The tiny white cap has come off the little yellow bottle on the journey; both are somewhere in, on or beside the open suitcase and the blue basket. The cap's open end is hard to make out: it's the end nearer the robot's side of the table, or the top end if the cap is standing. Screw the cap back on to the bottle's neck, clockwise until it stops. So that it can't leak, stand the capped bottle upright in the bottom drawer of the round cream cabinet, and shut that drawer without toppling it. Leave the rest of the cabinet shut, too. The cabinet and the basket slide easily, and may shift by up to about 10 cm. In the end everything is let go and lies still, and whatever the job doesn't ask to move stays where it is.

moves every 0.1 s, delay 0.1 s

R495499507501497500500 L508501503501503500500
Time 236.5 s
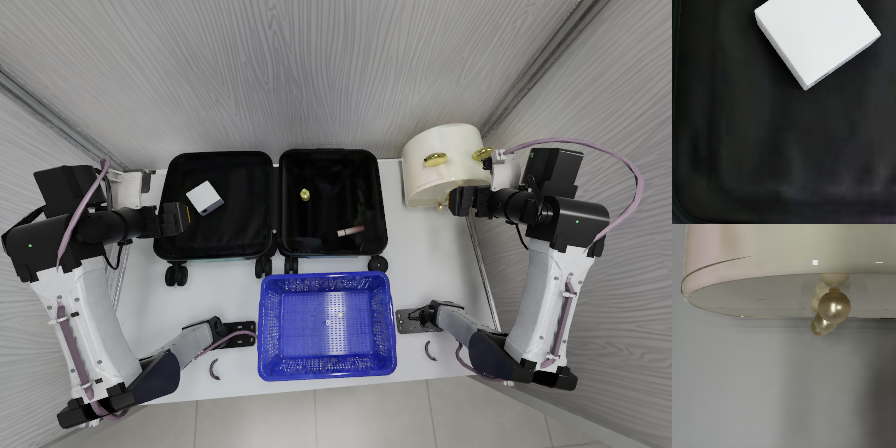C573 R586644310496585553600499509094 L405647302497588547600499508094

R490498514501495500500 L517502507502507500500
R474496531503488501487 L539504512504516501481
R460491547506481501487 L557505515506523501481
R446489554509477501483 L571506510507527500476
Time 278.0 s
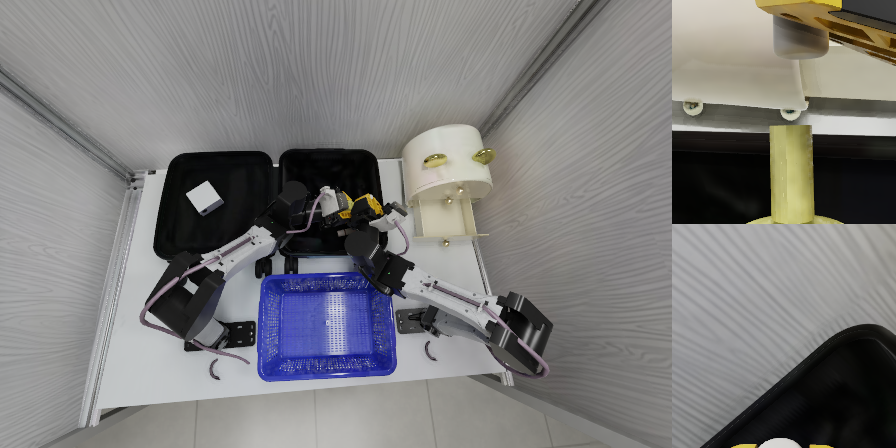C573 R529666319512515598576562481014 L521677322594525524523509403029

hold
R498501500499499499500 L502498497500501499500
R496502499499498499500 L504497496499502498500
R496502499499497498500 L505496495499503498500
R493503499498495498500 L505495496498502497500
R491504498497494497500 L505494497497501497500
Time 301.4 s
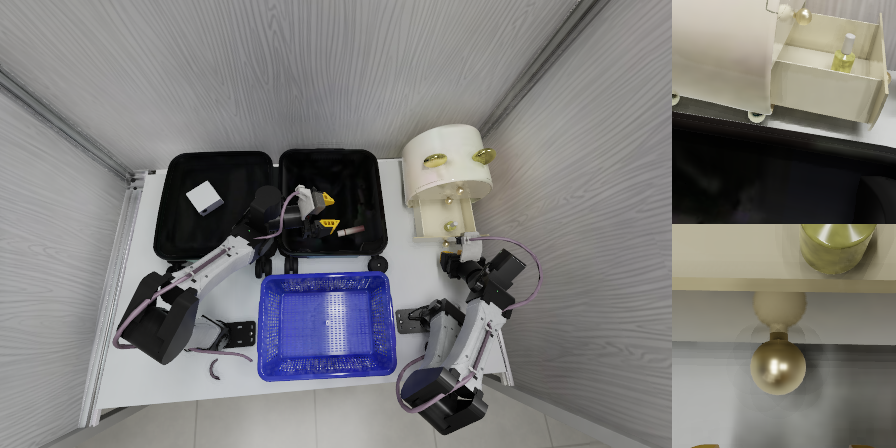C573 R595703289496576564600498509036 L509671316596519521524489403056

hold
hold
hold
hold
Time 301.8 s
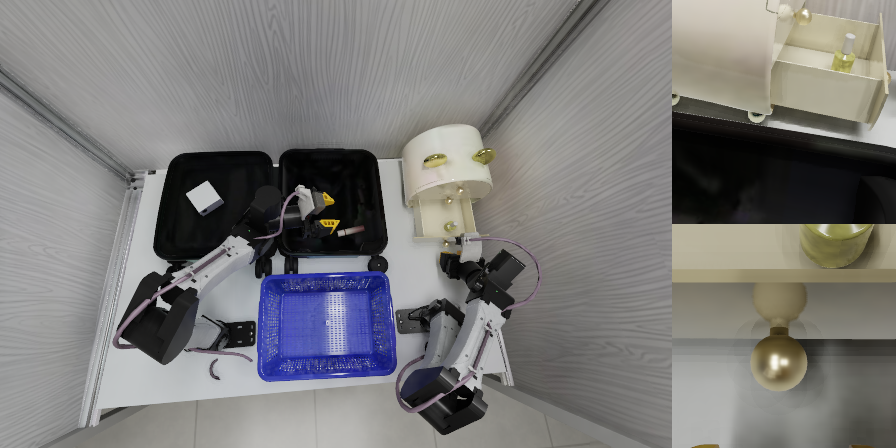C573 R595703289496577564600499508036 L509671316596519521524489403056

hold
R501502504
R501505507
R500510515
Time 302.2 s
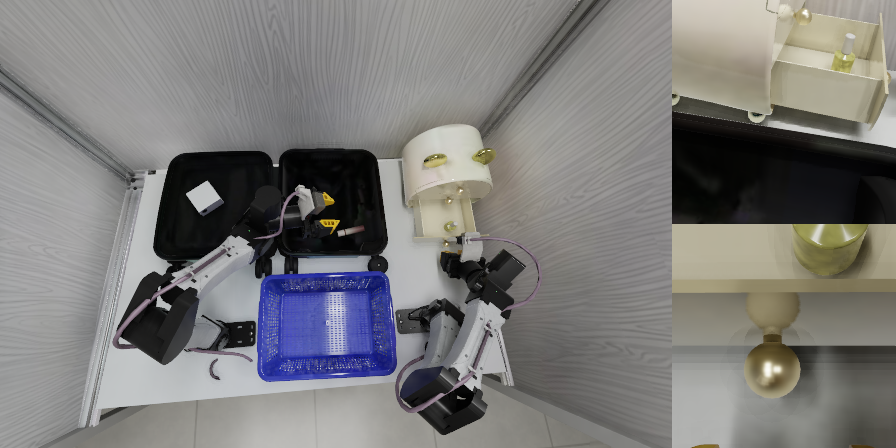C573 R596703290497575566600498507036 L509671316596519521524489403056

R497517521499500501500
R496519525500501502500
R496517526501502502500
R496511529503503502500
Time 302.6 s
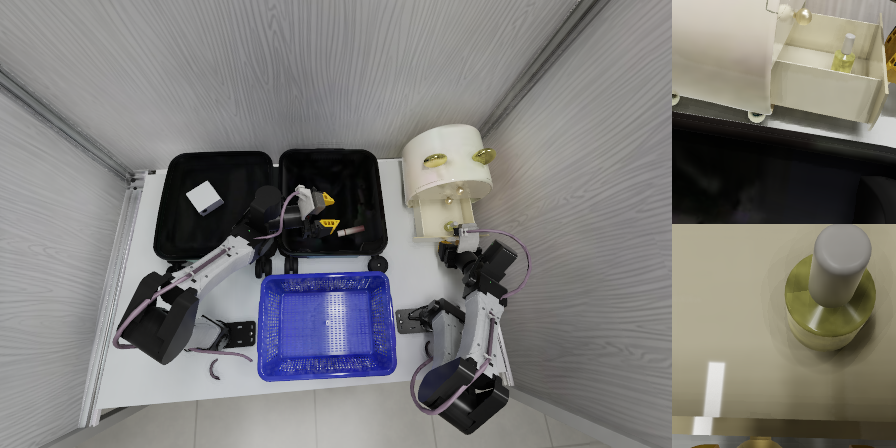C573 R596706299496571570599496509036 L509671316596519521524489403056

R496506531506503502500
R496504532508503503500
R496503533509502503500
R496503533509502503500
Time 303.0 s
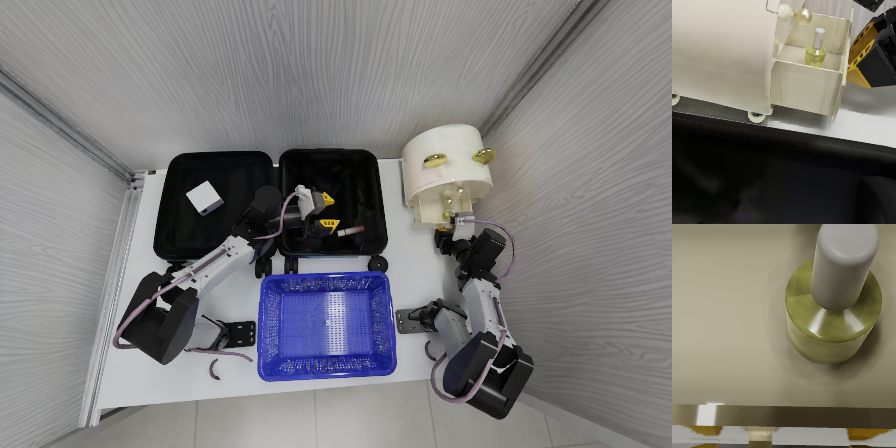C573 R595708311496563578600496508036 L509671316596519521524489403056

R496503533510501503500
R495504531509501503500
R495505529507501503500
R495506525505501502500
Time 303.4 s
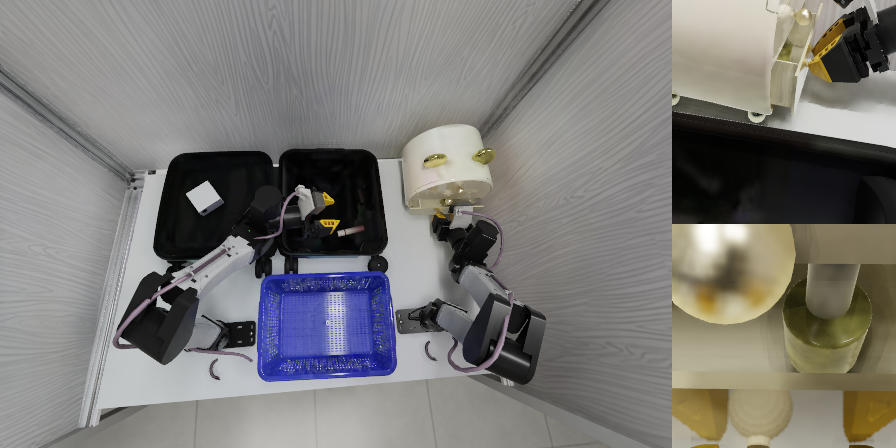C573 R595707323495550586600497507036 L509671316596519521524489403056

R496506524504501502500
R498504521503501501500
R499501519
R501496516
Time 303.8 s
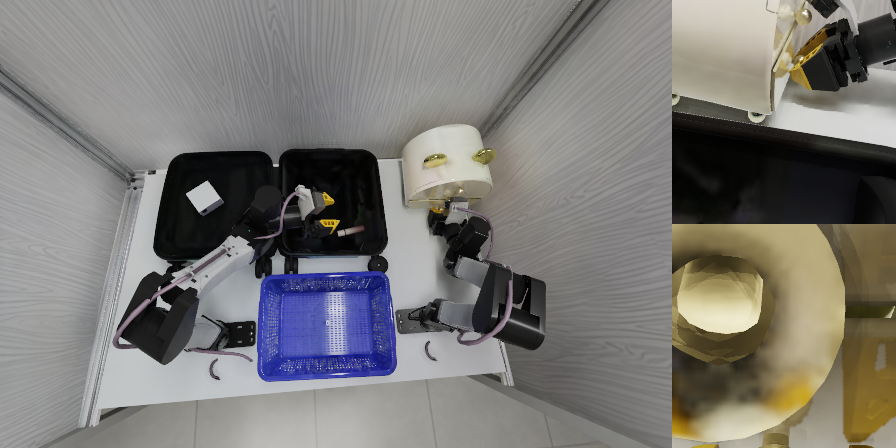C573 R593711328494547588600499507036 L509671316596519521524489403056

R502492514503501498500
R502492512503501498500
R502493512503501498500
R502493511502501498500
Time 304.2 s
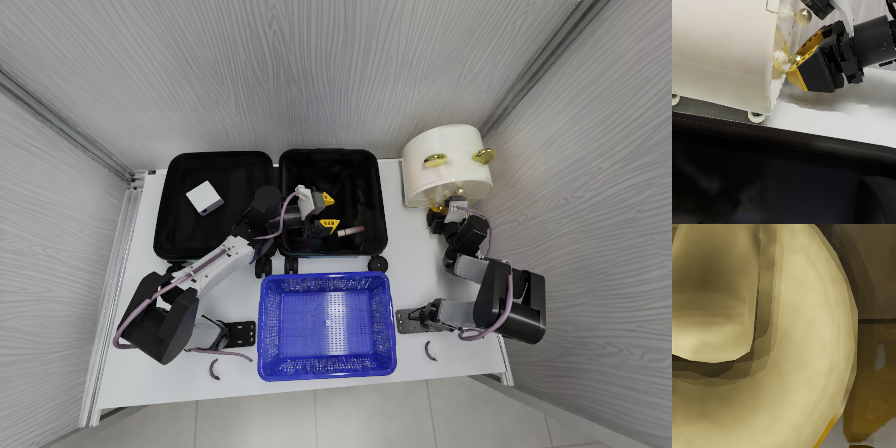C573 R593711329494546588600500507036 L509671316596519521524489403056

R502494511502501498500
R502493511502501497500
R502493510502501497500
R502493510502501497500
R502493510502500498500
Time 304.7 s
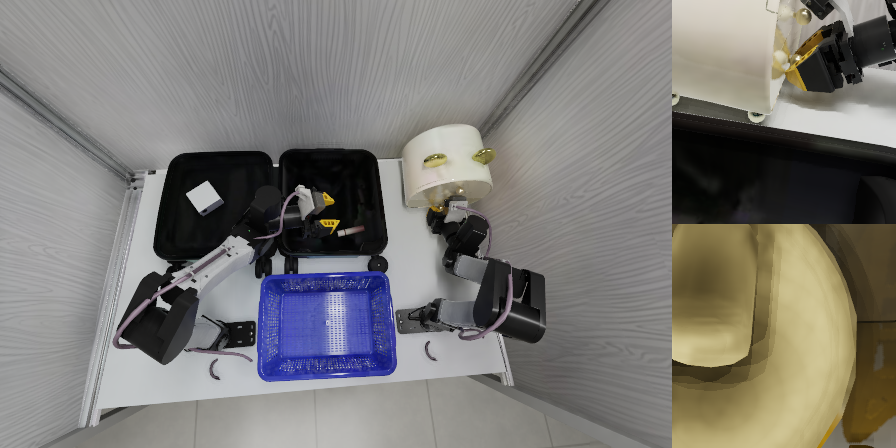C573 R593711329494546588600500507036 L509671316596519521524489403056

R502493510502500498500
R502493511502500498500
R502493511502500498500
R502493511502500498500
R502493510502500498500
R502493511502500498500
R502493510502500498500
R502493510502501498500
R502493509502500498500
R502493509502500498500
R501493509
R502493509502500498500
R502493509
R502493509502500498500
R502493509
R502493511
R501493513
R501493513
R501493511502501498500
R501494510
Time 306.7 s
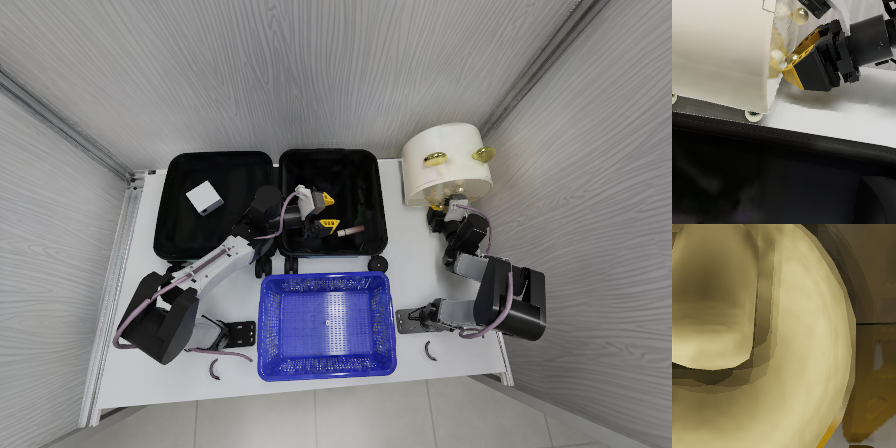C573 R593711330494546589600500507036 L509671316596519521524489403056

R502494509
R502494509
R502493509
R502494509
R502493509
R502494509
R502494509
R502494509
R502494509
R502494509
R502493509
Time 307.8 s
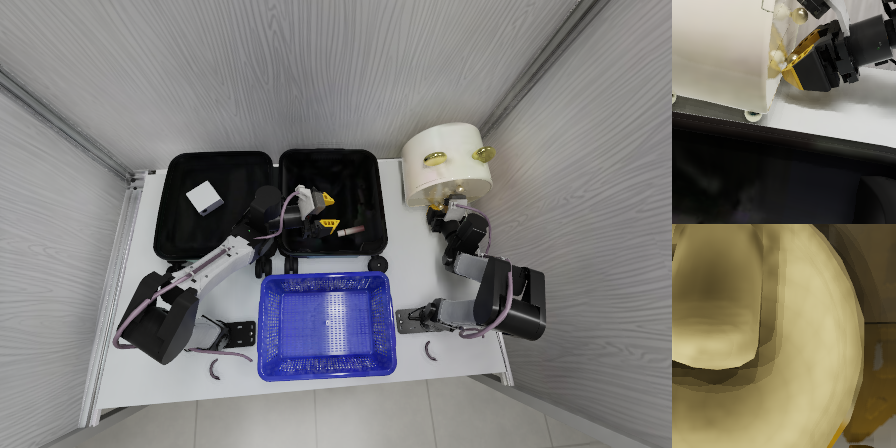C573 R593711330494546588600500507036 L509671316596519521524489403056

R501493508
R502494502
R502494496501500499500
R503490484
R504485473500500499500
R502480465
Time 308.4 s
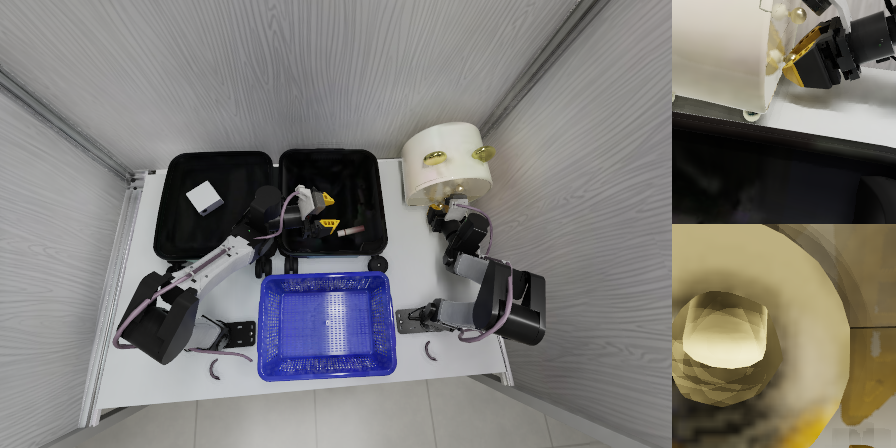C573 R593709329495546589600500506036 L509671316596519521524489403056

R500477463
R498480471
R497486478502498498500
R497499486
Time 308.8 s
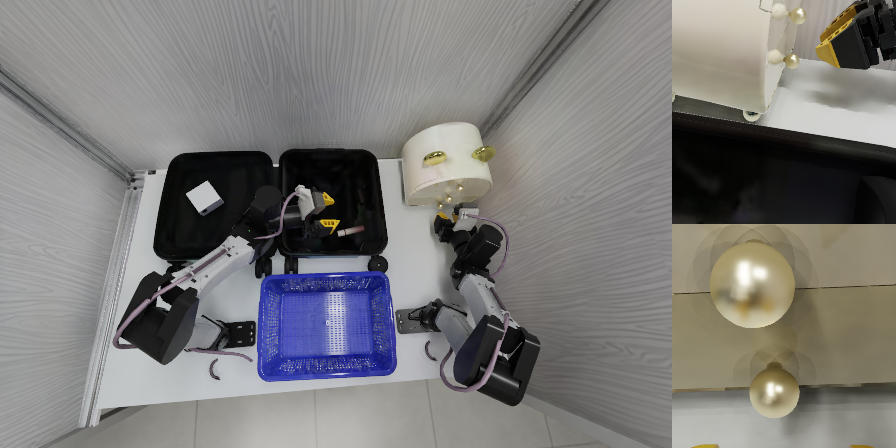C573 R595700319496545589600500505036 L509671316596519521524489403056

R497506490
R498509492
R498509492
R498509492
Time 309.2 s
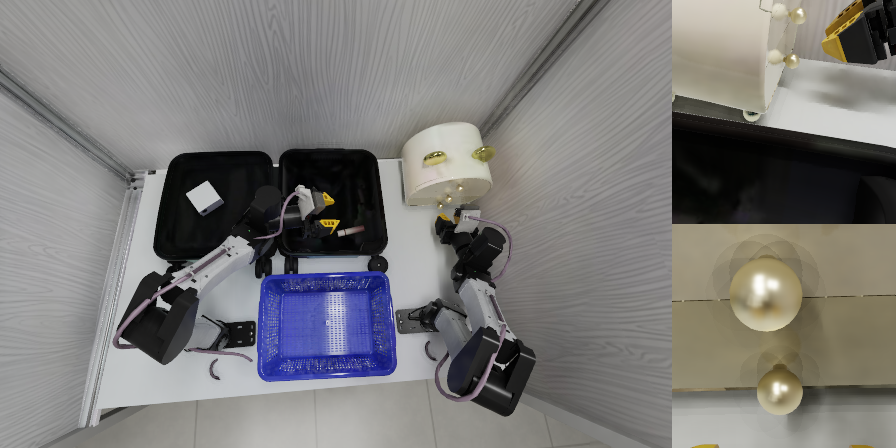C573 R594698318495544590600499506036 L509671316596519521524489403056

R498509492
R498509493
R498509493
R498509493
R498509493
R498509493
R499506494
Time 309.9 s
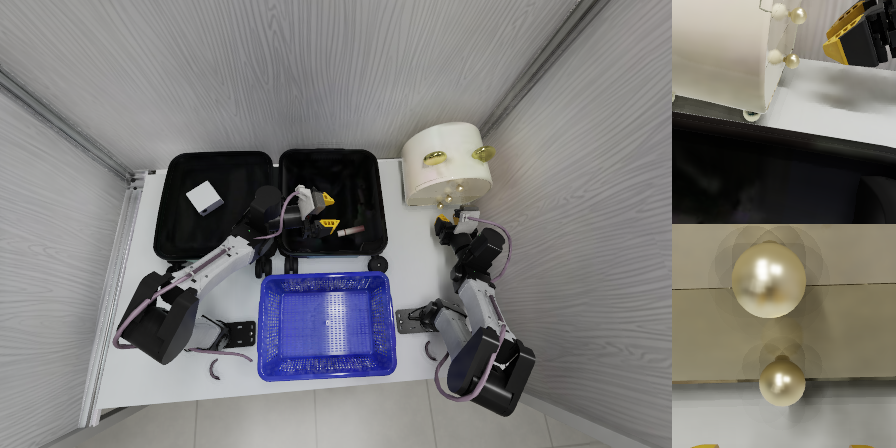C573 R594699317495545589600500506036 L509671316596519521524489403056

R500503496
hold
hold
hold
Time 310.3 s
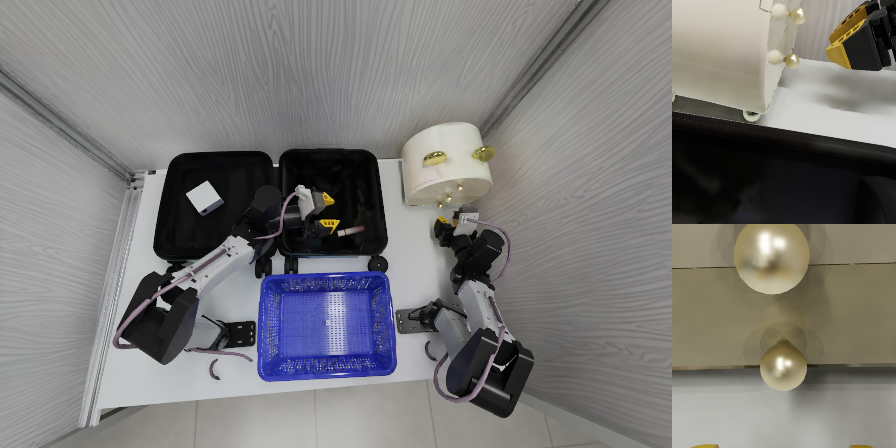C573 R594700316495546589600499506036 L509671316596519521524489403056

hold
hold
hold
hold
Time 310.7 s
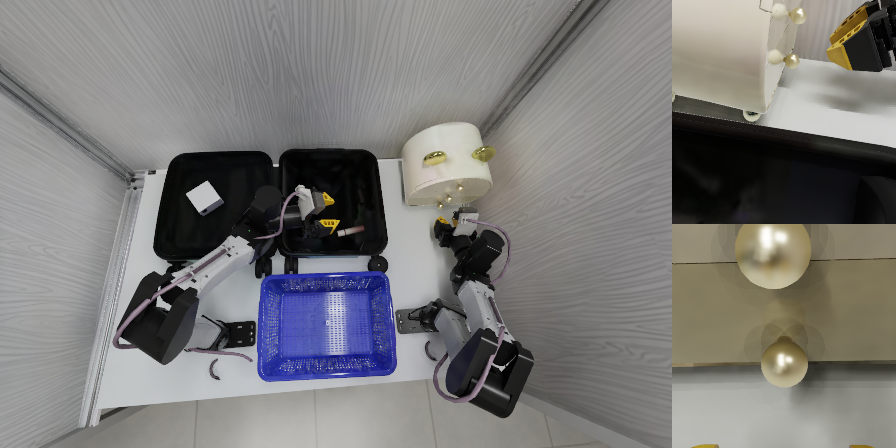C573 R594701316495546589600499506036 L509671316596519521524489403056

hold
hold
hold
hold
